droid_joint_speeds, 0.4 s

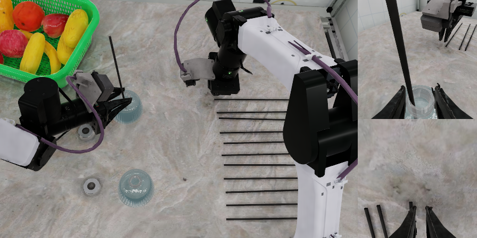R joints 19 130 105 -62 -1 -73, 429 -172 31, 5 2 -100, 100 -1 5, 10. L joints -21 116 37 64 38 8, 378 54 75, 51 -84 -21, -85 -52 1, 29. Camera 4 -5 708, 45 -9 -89, -3 -100 9

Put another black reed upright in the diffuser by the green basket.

[-0.04, 0.07, -0.09, 0.01, -0.01, -0.03, 0.70, 0.00, 0.00, 0.00, 0.00, 0.00, 0.00, 0.80]
